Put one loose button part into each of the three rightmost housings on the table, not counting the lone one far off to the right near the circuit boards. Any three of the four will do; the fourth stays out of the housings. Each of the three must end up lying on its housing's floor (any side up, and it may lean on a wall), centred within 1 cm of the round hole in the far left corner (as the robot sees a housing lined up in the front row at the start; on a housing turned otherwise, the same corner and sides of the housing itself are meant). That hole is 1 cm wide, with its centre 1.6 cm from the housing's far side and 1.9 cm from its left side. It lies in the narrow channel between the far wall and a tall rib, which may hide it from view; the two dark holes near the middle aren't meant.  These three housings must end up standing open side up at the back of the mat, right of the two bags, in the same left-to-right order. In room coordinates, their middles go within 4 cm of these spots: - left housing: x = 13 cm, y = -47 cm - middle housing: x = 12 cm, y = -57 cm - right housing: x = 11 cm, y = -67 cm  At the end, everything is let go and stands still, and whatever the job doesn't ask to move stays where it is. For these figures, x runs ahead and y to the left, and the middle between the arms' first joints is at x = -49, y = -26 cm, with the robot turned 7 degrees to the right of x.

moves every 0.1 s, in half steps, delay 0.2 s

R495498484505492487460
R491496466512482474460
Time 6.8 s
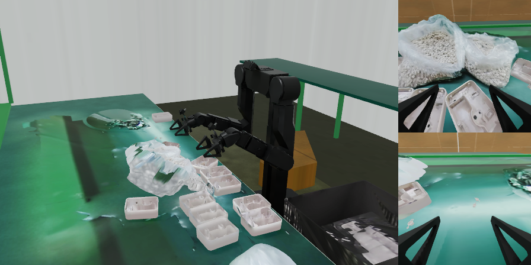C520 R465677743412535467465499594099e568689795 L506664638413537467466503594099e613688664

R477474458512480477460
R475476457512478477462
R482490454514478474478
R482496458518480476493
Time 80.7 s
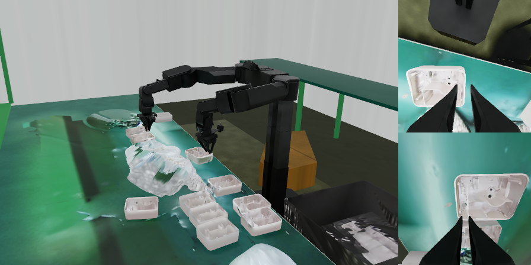C520 R430675741500600500412500453011e484594774 L517676664514599510560500420025e551584616

R525500484 L515494481
R547498468 L530488462
R560502464497494496515 L538484446
R561504467499494497515 L543484432
R564504462499492497509 L543486437
R568506466501490498500 L542484443
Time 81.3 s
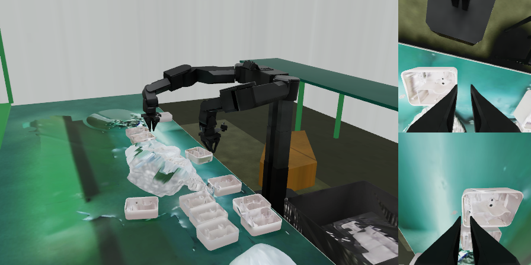C520 R439674733499600499411499454024e484594779 L523673657514598510559500419025e556581613

R561498467500494500500 L542484443
R560496469501494498500 L543486441
R561500467503492499500 L544486440e578502460
R562500465500492500500 L545486442e581508460
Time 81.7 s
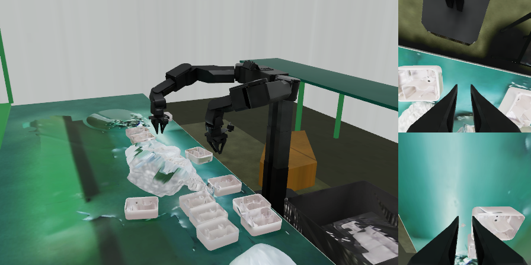C520 R452674725500600499413499451025e484592781 L530669648514598510558500419025e567578607

R565498460499492497500 L544486451504494500500
R564498462501494498500 L543486450
R561500463 L542484443
R569498456501490498500 L544486444e588514472
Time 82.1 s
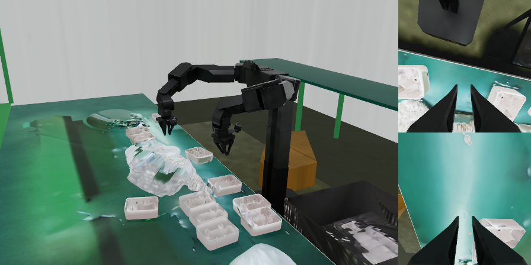C520 R462673719499600500413499451025e484591781 L537666638515598510558499419025e580577601

R569498456501490498500 L531494464e565528476
R565496456500492500500e499510481 L516504495506494501500
R566498458500492500500e499514481 L508506502
R568496450495494497500
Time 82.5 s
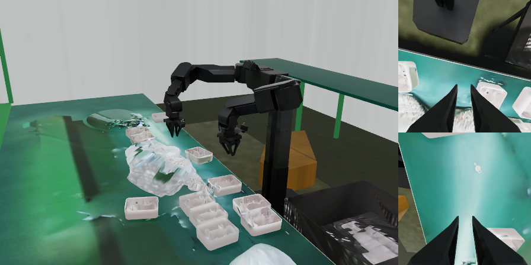C520 R473673711498600502415499448025e484591777 L542664630514599509559499420025e590577598

R574504451497492496500 Le515520492
R573504453498492495500 Le515524492
R572502455498492495500 L505504503
R569500456499494497500 L508502498
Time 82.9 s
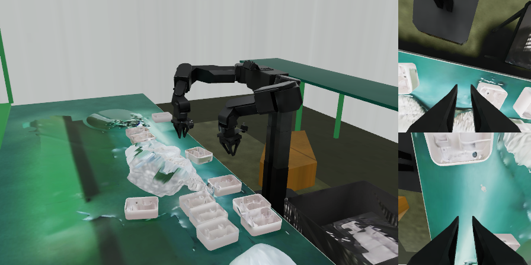C520 R484672703498600501416499446025e484592772 L541664631514599509558499419025e591579597

R572500455499494497500 L503500495
R573500453497492496500
R572502455497492496500
R565502460497494496500e509492450
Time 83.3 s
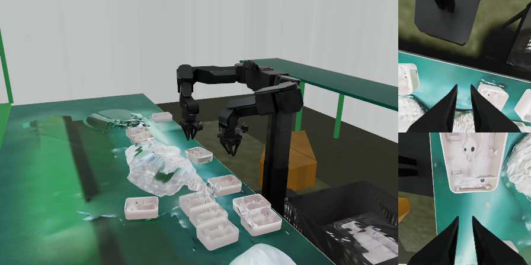C520 R496671695498600500417498445025e485592765 L543664631515598511559500419025e592580597

R547502471497494496500e509486462 Le506514497
R532500483502494501500 Le506514497
R526496482 L502502505
R527500483
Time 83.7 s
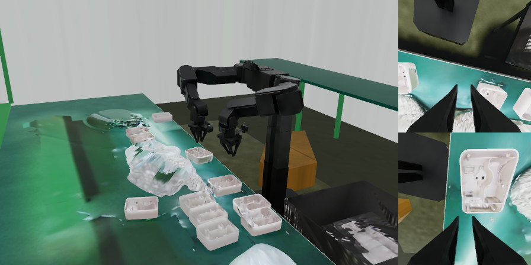C520 R505672689500600499418499443025e486592757 L542664630514599510559499420025e592581596

R530500482
R526500485501496498500e508486473
R517500489e508482477
R506504494
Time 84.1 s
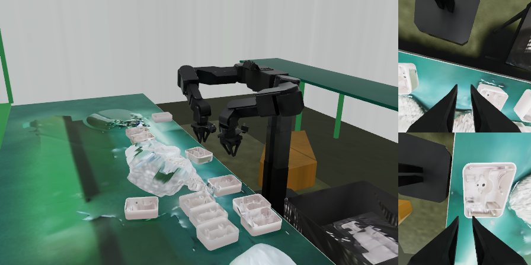C520 R510672686501600500418500443025e487591754 L542664630514598510559500420025e592582596

R502512496
R503518499
R501520498
R501516498
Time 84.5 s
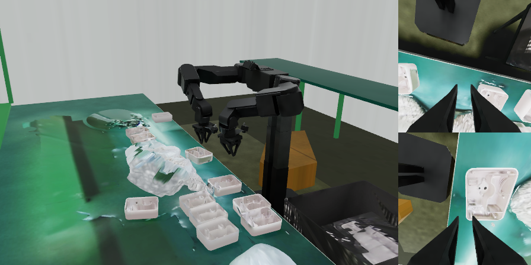C520 R510672686500600500419500442025e488589752 L543664631514598511560500420025e592582596

R504514497
R502508496
R502508496
R502508496
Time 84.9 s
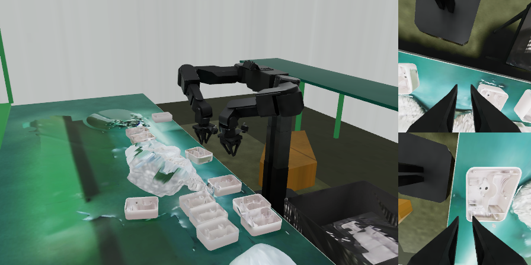C520 R511673686500600500419500441025e488590752 L542664630514598510559500420025e592582596

R502508496
R502506496
R499504497
R496502498
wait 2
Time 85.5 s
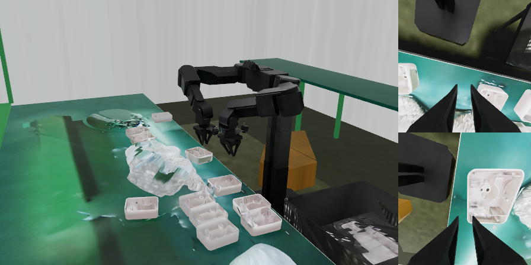C520 R511674686500600500419500441025e488591751 L542664630514598510559500420025e592582596

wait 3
R497518496
R496536491
R500548496
R500546500
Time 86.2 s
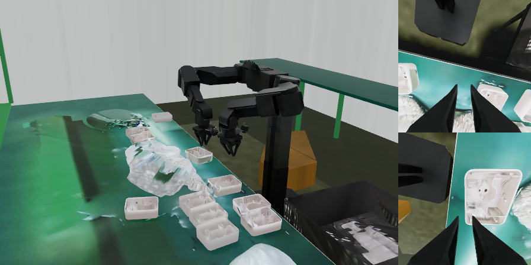C520 R510677684499600499419499442025e488593751 L542664630514598510559500420025e592582596

R498528504
R498516504
R497504501
hold
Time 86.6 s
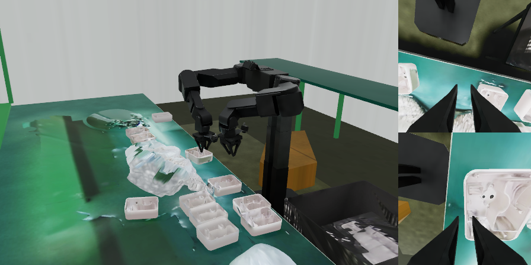C520 R510684684500600500419500442025e488597749 L542664630514598510559500420025e592582596

R500500500500500500475
R502500501500498500475
R502500501500498500489
hold
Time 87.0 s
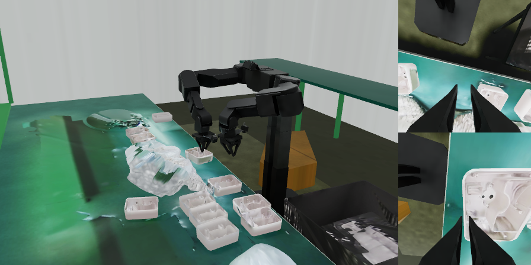C520 R510684684500600500419499442001e488597749 L542664630514598510559500420025e592582596

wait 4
R500490500
R502480501
R502460501e496484512
R501442498e496470516
R502450492
R495470497
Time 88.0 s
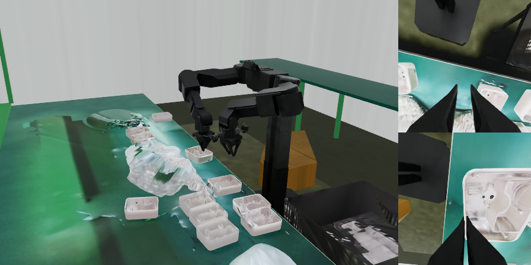C520 R511680685500600501419501441002e488596749 L542664630514598510559500420025e592582596

R498486504
R501488503
R500490500
R498492499
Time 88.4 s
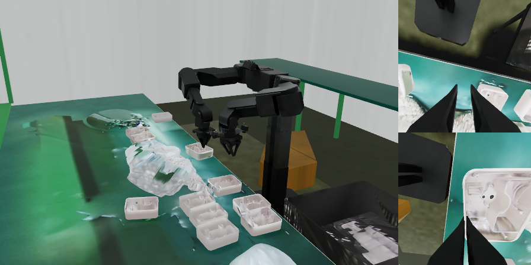C520 R511678685500600500419500441002e488594750 L542664630514598510559500420025e592582596

R498494499
hold
hold
hold
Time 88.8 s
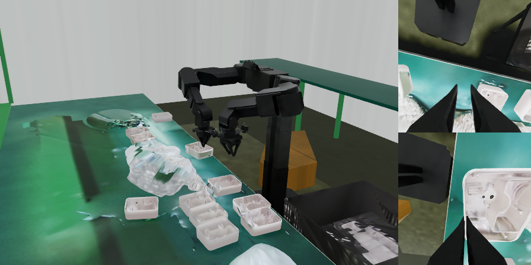C520 R510677684500600500419500441002e488593752 L542664630514598510559500420025e592582596

hold
R488494518500516500499
R477486538500532500499
R470484552500536500499
R473484549500534500499
R486490531500524500499
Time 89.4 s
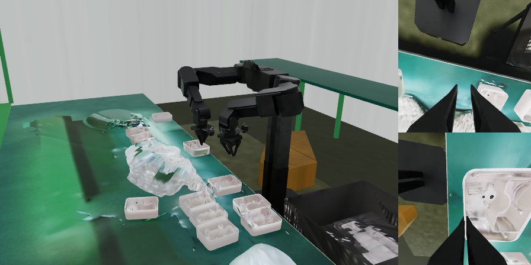C520 R506674690499600500409499458002e486593757 L542664630514598510559500420025e592582596

R492494514500518500499
R476496503500524500499e500486504
R457498500498530499499e500486504
R433502502501536503499
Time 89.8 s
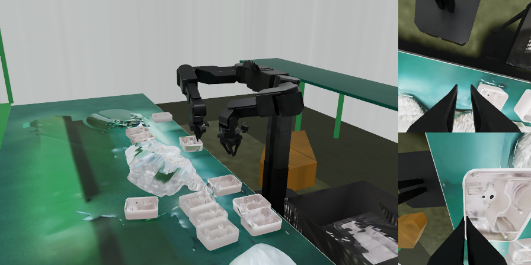C520 R503672694501600500403501475002e485591764 L542664630514598510559500420025e592582596

R424510507504542502499
R426512506502542501499
R429510505502542501499
R430508503502542501499
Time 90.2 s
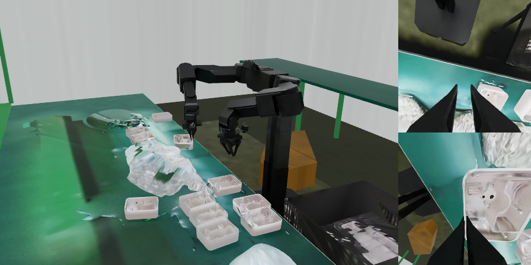C520 R492671694500600499400500500002e485590766 L542664630514598510559500420025e592582596

R432510500500540500499
R434514501500540500499
R433514502500542500499
R435514503501542498499e500508487
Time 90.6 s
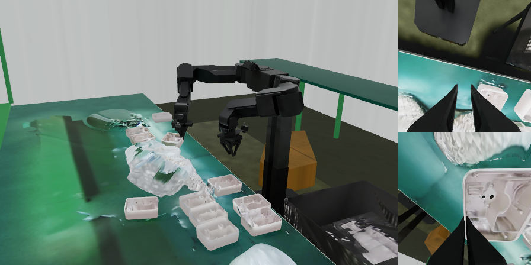C520 R480671695499600499404499527002e485591766 L542664630514598510559500420025e592582596

R436516502501540498499e502508483
R431518501503540504499
R437522498504540502499
R442526498503538499499
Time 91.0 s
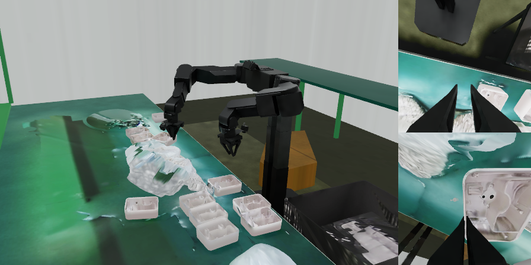C520 R467671696500600499416500554002e485592765 L542664630514598510559500420025e592582596

R440528497500538500499
R437524498500540500499
R439524499500540500499
R438524496500540500499
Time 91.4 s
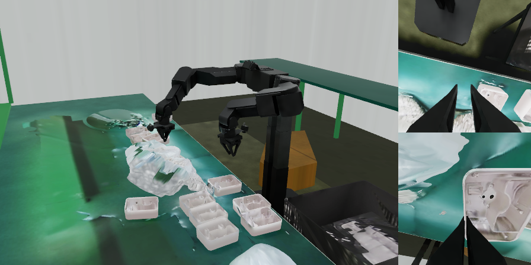C520 R456674696500600500433500574002e485595761 L542664630514598510559500420025e592582596

R440524497501542498499
R460534499502526501499
R484544500502510501499
R498542504
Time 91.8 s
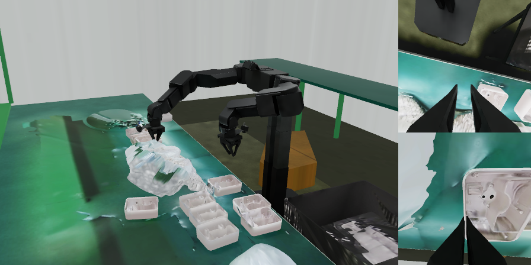C520 R446677695500600499452500588002e486599755 L542664630514598510559500420025e592582596

R502534501
R499522497
R499520497
R500522500
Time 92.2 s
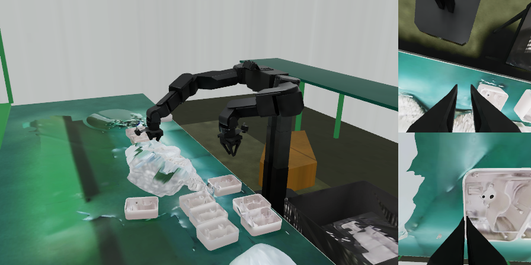C520 R446682696501600499453501588002e487602754 L542664630514598510559500420025e592582596

R500522500
R500518500502500501525
R501514498502500501525
R501512498502500501518
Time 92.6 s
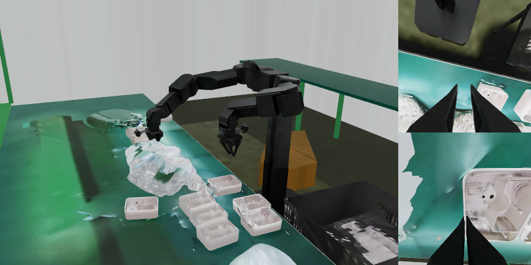C520 R446683696501600499453501588008e487603753 L542664630514598510559500420025e592582596

R500512500
R501512498
R502512501
R502508501
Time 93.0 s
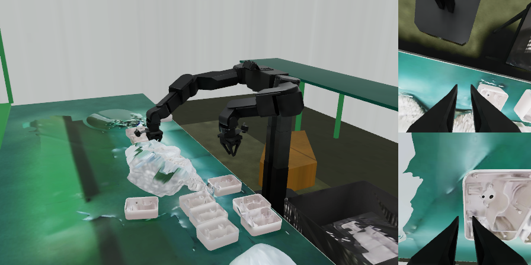C520 R445683695500600499453501588025e487603753 L542664630514598510559500420025e592582596

R499504502
hold
R499490502
R500480500
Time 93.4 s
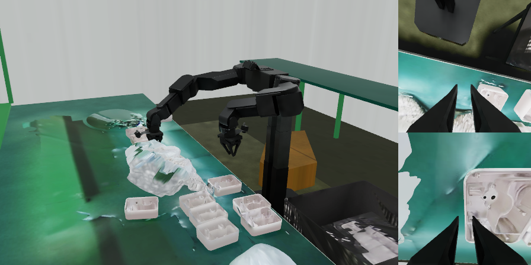C520 R446684695500600500453501588025e487604752 L542664630514598510559500420025e592582596

R501452498
R501430498
R497442496
R496472503
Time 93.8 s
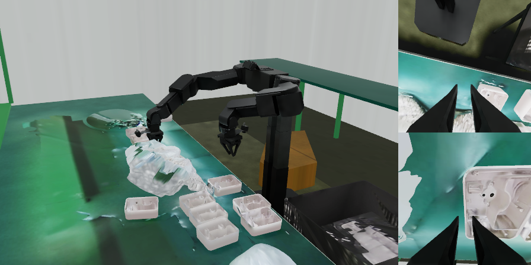C520 R446679695500600501454500589025e487602753 L542664630514598510559500420025e592582596

R503496506
R507502504
R507500504
R506500506
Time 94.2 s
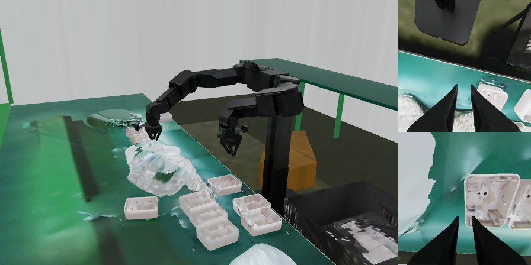C520 R445675695498600500453499588025e487598754 L542664630514598510559500420025e592582596

R504500502
hold
hold
hold
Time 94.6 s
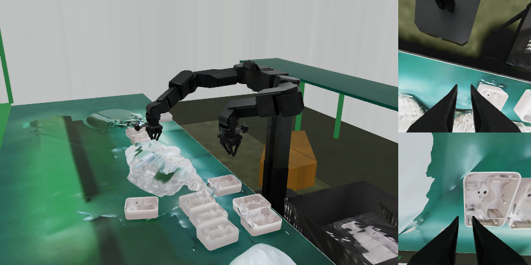C520 R445675695499600500453500588025e486598755 L542664630514598510559500420025e592582596

R508500498500484500500
R516502495500468500500
R518502501502462501500
R513504505504462502500
R512504507503462504500
R512500504503462504500
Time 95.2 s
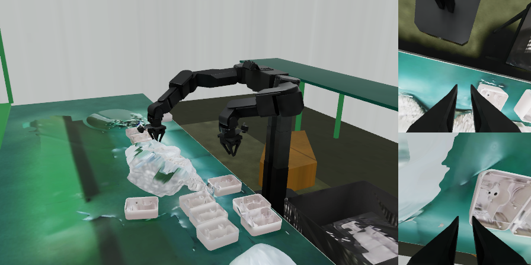C520 R450676693502600498432502573025e486598756 L542664630514598510559500420025e592582596

R512498504503462504500
R509496500502462505500
R511496501503462504500
R508496502503462504500
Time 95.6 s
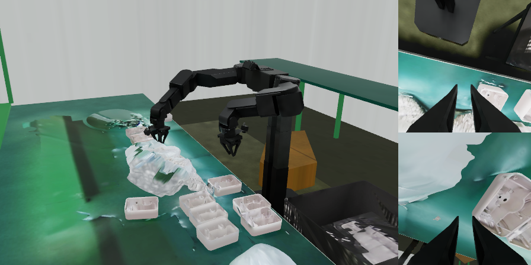C520 R454677693502600499414502551025e486598758 L542664630514598510559500420025e592582596

R507498504502462505500
R508498502502462505500
R508498502503464504500
R506496501502464505500
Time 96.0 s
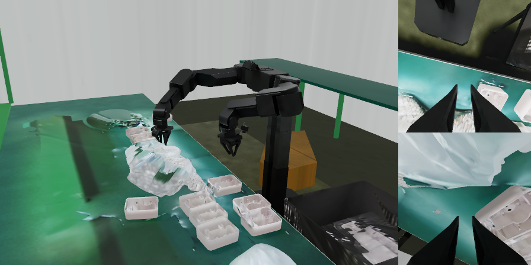C520 R458678692502600499403502524025e486597758 L542664630514598510559500420025e592582596

R505496498502462505500
R508496498502462505500
R506498497502464505500
R510498494503462504500
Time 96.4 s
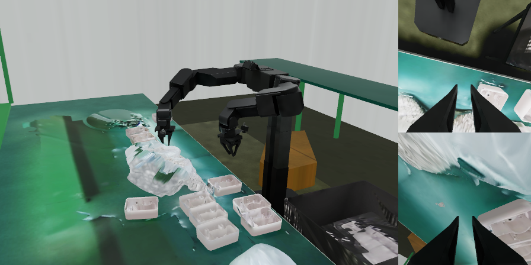C520 R462679692502600499400502496025e486596757 L542664630514598510559500420025e592582596

R509496491502462505500
R502496492502464505500
R500494496502464505500
R499496493501466507500
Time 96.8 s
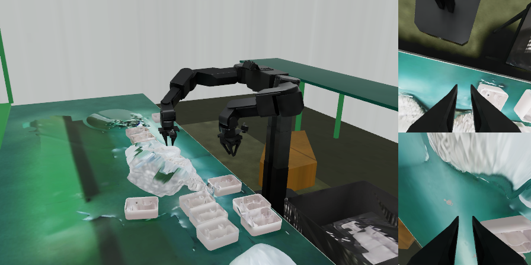C520 R467679691503600500406502466025e486595755 L542664630514598510559500420025e592582596

R504496493500464504500
R504496493502464505500
R502496492502466505500e503504486
R506494489500464504500e504504488
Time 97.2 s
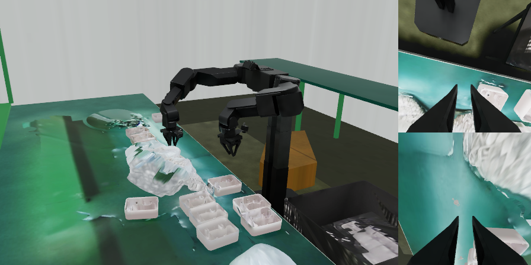C520 R470680691502600500419501441025e487595753 L542664630514598510559500420025e592582596

R510494482496466500500
R518502487500464500500
R519502485500464500500
R519502485498462499500
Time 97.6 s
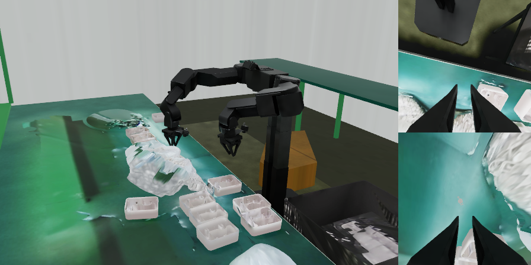C520 R471679691499600501439500421025e488595751 L542664630514598510559500420025e592582596

R525504484498462499500
R532504483498464499500
R529502484499476497500
R520506488499490497500e507486483
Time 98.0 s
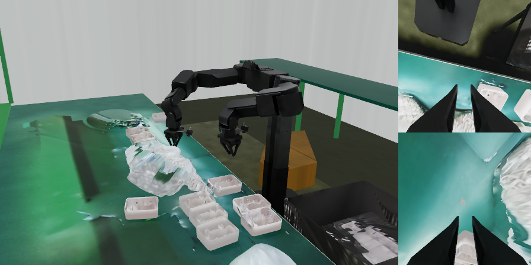C520 R473680690498600500461499408025e488597750 L542664630514598510559500420025e592582596

R507512492e508484481
R500514504504496505500
R496508498
R498504499
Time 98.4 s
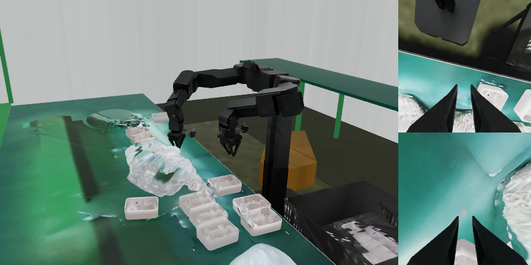C520 R476683689501600499464499407025e488597748 L542664630514598510559500420025e592582596

Re504490488
Re504488488
R500498500505496503500
R501492494
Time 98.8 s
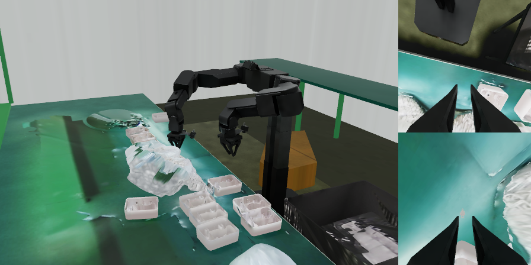C520 R476684689500600499464500407025e489596748 L542664630514598510559500420025e592582596

R498494495
R494496499
R494498503
hold
